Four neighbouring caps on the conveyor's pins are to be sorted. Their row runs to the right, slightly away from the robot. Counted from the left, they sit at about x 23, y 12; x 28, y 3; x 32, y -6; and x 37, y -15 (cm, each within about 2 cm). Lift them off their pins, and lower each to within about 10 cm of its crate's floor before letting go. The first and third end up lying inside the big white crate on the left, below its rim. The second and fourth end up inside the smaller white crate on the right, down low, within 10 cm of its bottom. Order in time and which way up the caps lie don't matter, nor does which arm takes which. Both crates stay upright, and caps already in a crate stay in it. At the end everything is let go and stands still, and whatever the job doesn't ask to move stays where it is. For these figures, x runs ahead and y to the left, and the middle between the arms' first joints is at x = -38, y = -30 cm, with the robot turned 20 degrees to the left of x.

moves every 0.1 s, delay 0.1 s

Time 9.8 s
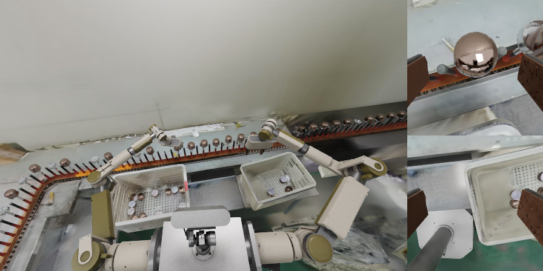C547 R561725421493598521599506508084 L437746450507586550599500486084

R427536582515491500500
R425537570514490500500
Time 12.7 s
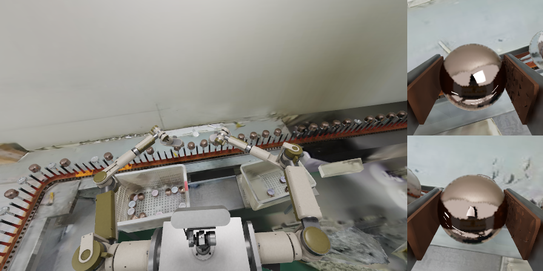C547 R511750464485587547595499531052 L437750456507586550599500487052

R518458488499501500490 L494459479499501500490
R530462482 L490462469
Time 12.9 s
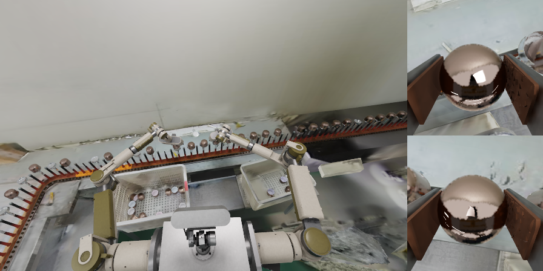C547 R515742461486587546595500530052 L436742451507587549599500486052

R535466478 L488467462499500500490
R536470479499500500490 L487472462
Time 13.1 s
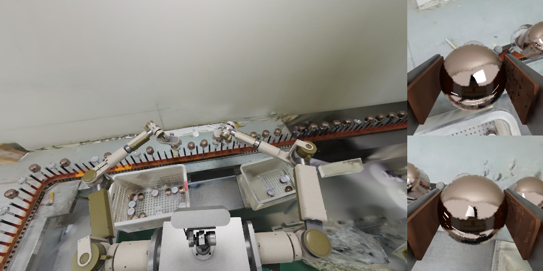C547 R522735456486587546595500530052 L434735442507587548599500485052

R534473480 L488474465
R519484490 L493485481
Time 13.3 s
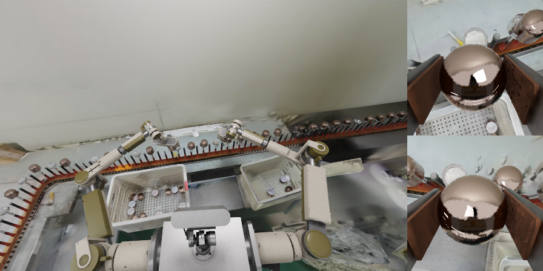C547 R529729451485588545595500531052 L432729434507587548599500485052

R506495499 L497496497
hold
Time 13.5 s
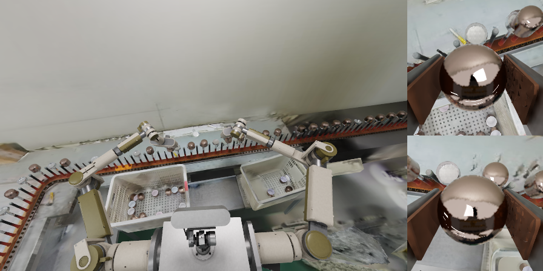C547 R531727451486588546595500530052 L432728433507587548599500485052

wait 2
L496510490497501501490
L485535462492501502490
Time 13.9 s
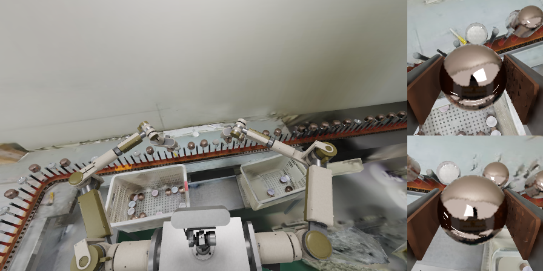C547 R531727451486588546595500530052 L431729432507588547599500485052

L474558431487502503490
L468565414484503503490
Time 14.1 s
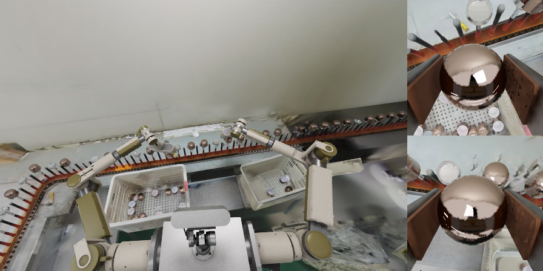C547 R531727451486588546595500530052 L426741417506592538599501483052

L470555417486502502490
L480534443491501502490
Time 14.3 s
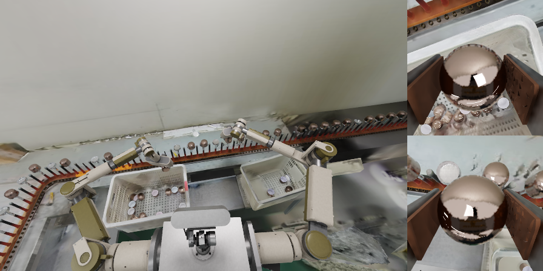C547 R531727451486588546595500530052 L421754398505596528598500481052

L492513478496501501490
L498502497
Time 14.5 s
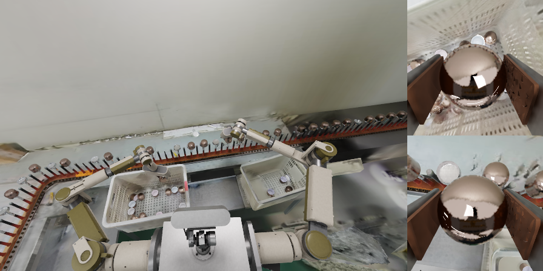C547 R531727451486588546595500530052 L419758392505597523598500481052

hold
hold
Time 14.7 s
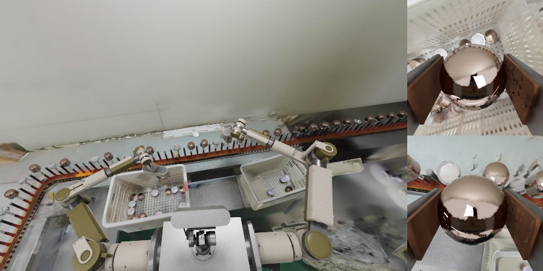C547 R531727451486588546595500530052 L419758392505597523598500481052

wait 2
L501509502
L502533506500499500490
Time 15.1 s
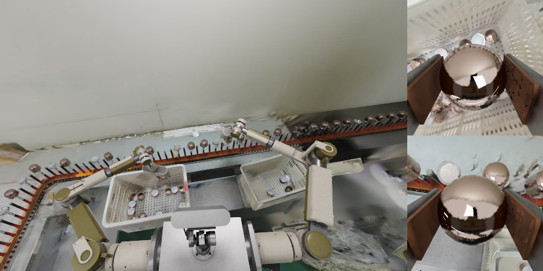C547 R531727451486588546595500530052 L419759393505597524598500481052

L502563508499498500490
L502588504
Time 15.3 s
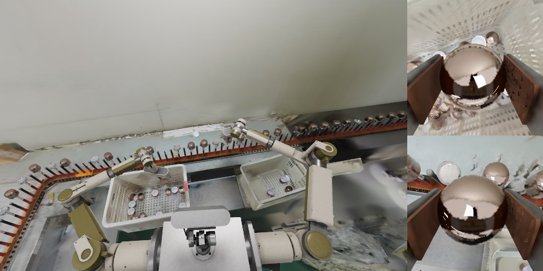C547 R531727451486588546595500530052 L419771395505597524598500482052

L501603494
L500606482498500500490
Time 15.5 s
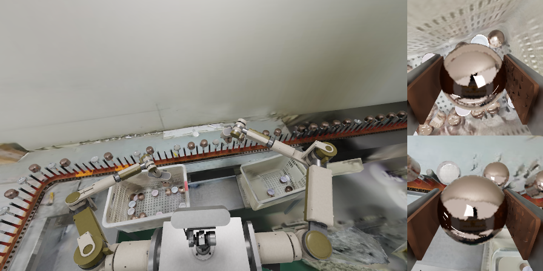C547 R531727451486588546595500530052 L420793396505597524598500482052

L500598472497501501490
L500579469497502501490
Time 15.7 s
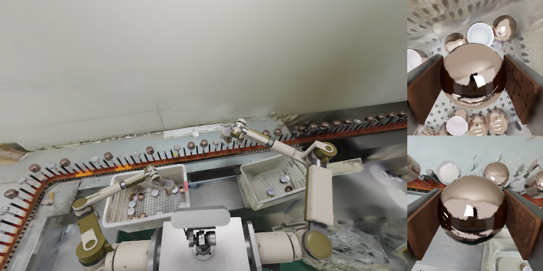C547 R531727451486588546595500530052 L420815391504597523598500481052

L500548478
L500518490
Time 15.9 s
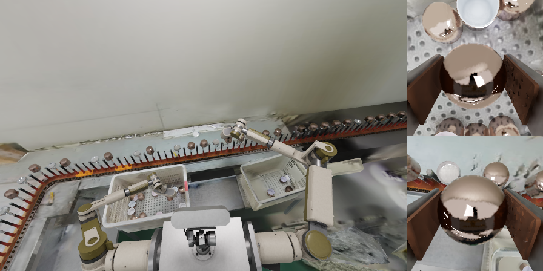C547 R531727451486588546595500530052 L420827385505598521598499480052

L500503497
hold
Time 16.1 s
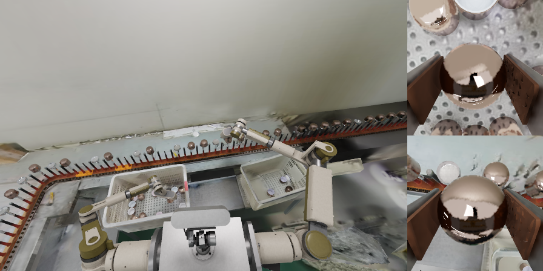C547 R531727451486588546595500530052 L420827384505598521598499480052

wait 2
R505504498
R521514491498501499490
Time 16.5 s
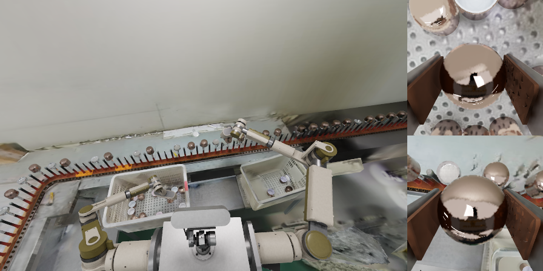C547 R531728451486588546595500530052 L420827384505598521598499480052

R540528480495501499490
R555539469494501499490
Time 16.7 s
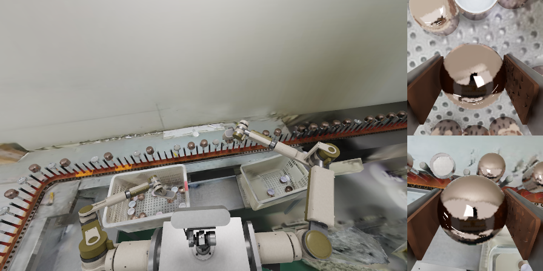C547 R539733447486589543595500530052 L420827384505598521598499480052

R567546458493502498490
R571549447492502498490
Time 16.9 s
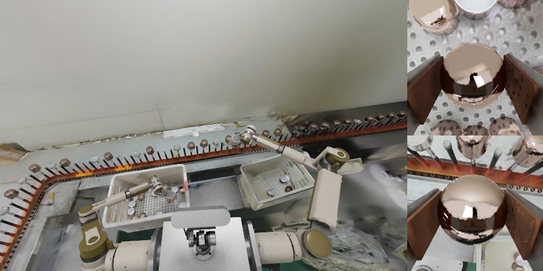C547 R553743439488592538596500529052 L420827384505598521598499480052

R568547438492502498490
R563543433492502498490
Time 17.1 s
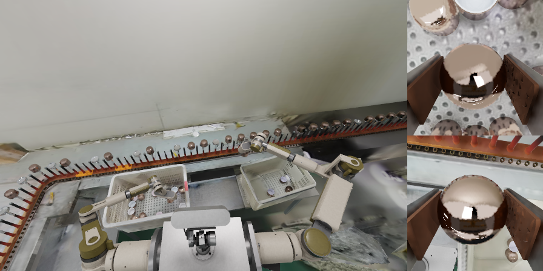C547 R568753426490594533596500528052 L420827384505598521598499480052

R554537433492502498490
R543529440493502498490
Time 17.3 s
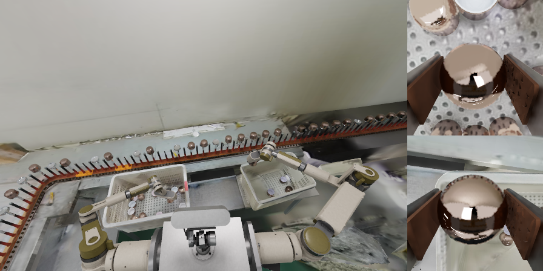C547 R580761412492596527596500527052 L420827384505598521598499480052

R531520453495501498490
R518511471
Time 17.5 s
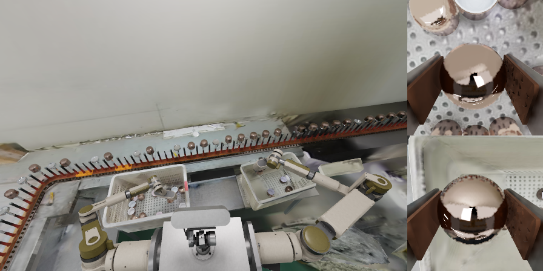C547 R587766401494597524596500527052 L420827384505598521598499480052

R507504489
R502501498
